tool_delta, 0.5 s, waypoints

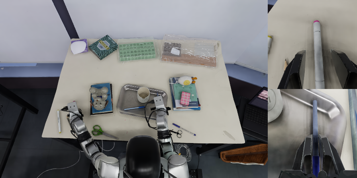R 141 1025 421, 4 65 76, 97 -22 14, 8. L -385 1019 374, -32 66 68, 94 12 33, 39. Camera 1052, -2 89 45, 100 2 0

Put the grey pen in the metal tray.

R499492503502501501495 L497498504501500502501
